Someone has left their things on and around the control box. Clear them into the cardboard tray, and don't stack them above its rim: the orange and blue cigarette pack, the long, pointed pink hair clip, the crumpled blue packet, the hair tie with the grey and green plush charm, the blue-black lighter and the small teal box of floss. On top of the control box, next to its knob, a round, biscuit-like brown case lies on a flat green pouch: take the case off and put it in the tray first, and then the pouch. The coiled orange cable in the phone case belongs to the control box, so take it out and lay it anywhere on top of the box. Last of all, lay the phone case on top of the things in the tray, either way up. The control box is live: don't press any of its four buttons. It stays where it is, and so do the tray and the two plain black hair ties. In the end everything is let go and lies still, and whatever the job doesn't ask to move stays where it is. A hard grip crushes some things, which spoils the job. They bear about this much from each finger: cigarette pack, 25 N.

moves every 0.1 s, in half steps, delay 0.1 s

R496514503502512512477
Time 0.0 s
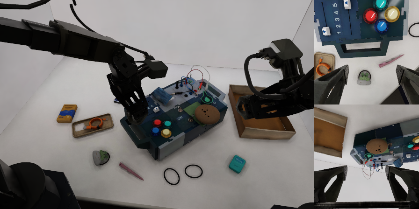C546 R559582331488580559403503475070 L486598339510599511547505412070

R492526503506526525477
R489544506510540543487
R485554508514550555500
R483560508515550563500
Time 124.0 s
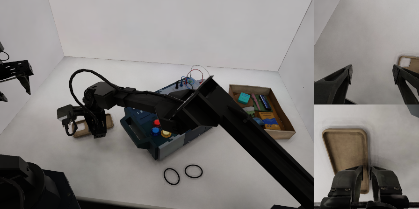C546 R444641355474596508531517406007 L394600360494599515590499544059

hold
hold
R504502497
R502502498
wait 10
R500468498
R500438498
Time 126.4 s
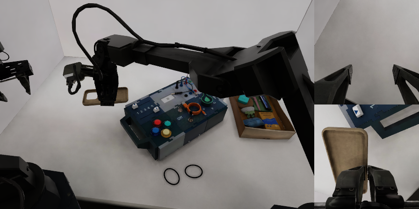C546 R464607360478597513508515401004 L394600360494599515590499544059

R634438548507550503497
R636438547507550503497
R635442543504550501497
R637444543504550501497
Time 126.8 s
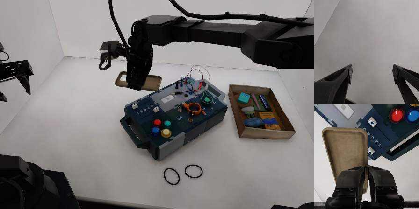C546 R489597367483596520477516404004 L394600360494599515590499544059

R641444540504550501497
R641446539504550501497
R644454534504552499497
R646466532504552499497
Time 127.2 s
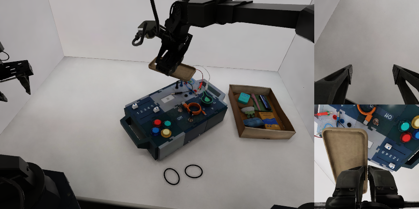C546 R514588373490596525448516416004 L394600360494599515590499544059

R648480529504552499497
R652492529504552499497
R653504527504554499497
R653512523504552497497
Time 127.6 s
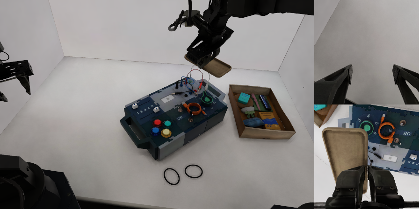C546 R540585377498596527423516438004 L394600360494599515590499544059

R646536520504550497497
R638556519504548499497
R630576516504544499497
R623592513502542498497
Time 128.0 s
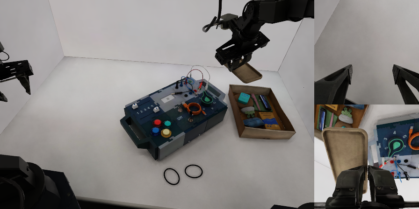C546 R565591379507596528408517465004 L394600360494599515590499544059

R622604509500540498497
R620606507500540498497
R620608505500540498497
R620610503500538498497
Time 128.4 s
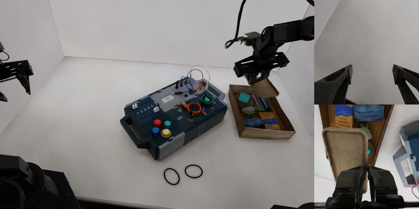C546 R586607380514596526402517491004 L394600360494599515590499544059

R585608504500524498497
R551606505500514498497
R521586507
R507570507
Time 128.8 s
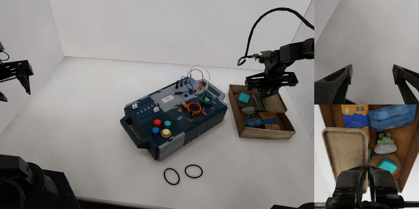C546 R600624380519596523402518507004 L394600360494599515590499544059

R505552505
R503542504
R505528503
R507518503
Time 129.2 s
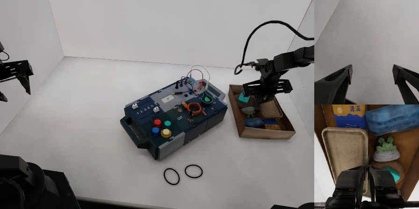C546 R601631381519595523402518506004 L394600360494599515590499544059

R504514501
R504512501
R504512501
R504512501
R503508504
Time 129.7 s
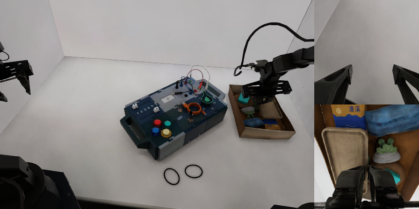C546 R601632381519596523402518506004 L394600360494599515590499544059

R503502504
R503500504
R501498504
R503498504
R501498504
R501498504
R501498504
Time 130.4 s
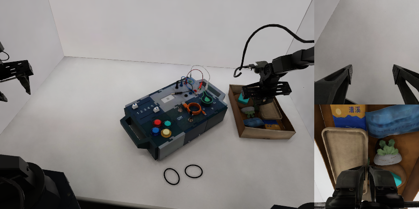C546 R601633381519596523402518506004 L394600360494599515590499544059

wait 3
R500502502
R505508503
R504508501498500500514
R502504502500500500513
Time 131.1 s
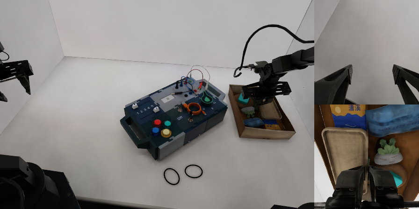C546 R601634381519596523402518506005 L394600360494599515590499544059

R500500500500500500510
hold
hold
hold
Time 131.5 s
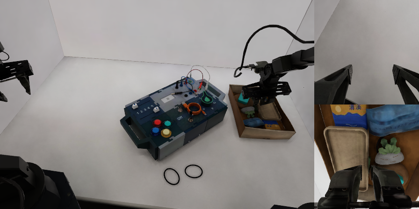C546 R602634381519595523402518507015 L394600360494599515590499544059

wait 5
R500466498
R498434498
R493390477
R488364459
R484376444502498502533
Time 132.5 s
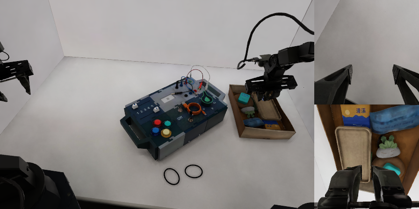C546 R602623379519596522402518507015 L394600360494599515590499544059

R484396442500498502533
R486442462500498500520
R491476479
R491496493
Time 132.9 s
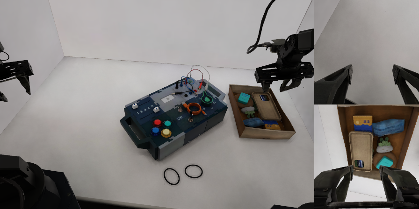C546 R600607371519595523402518507048 L394600360494599515590499544059

R491500495
R492498497
R492498497
R493498497
R494498501
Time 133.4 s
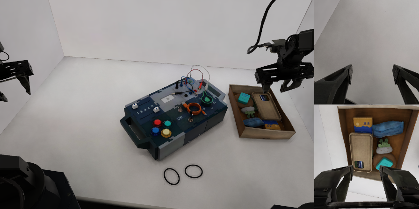C546 R600607370519596523402518507048 L394600360494599515590499544059

hold
hold
hold
hold
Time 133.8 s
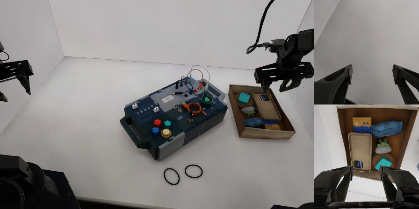C546 R599606370519596523402518506048 L394600360494599515590499544059

hold
hold
hold
hold
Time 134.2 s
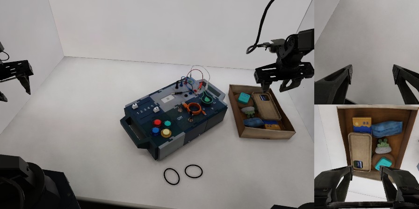C546 R599606370519596523402518506048 L394600360494599515590499544059

hold
hold
hold
hold
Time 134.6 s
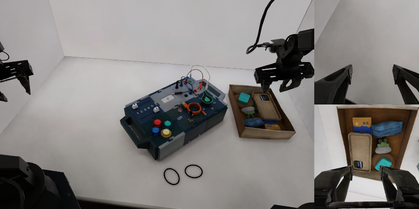C546 R599606370519596523402518506048 L394600360494599515590499544059

hold
hold
hold
hold
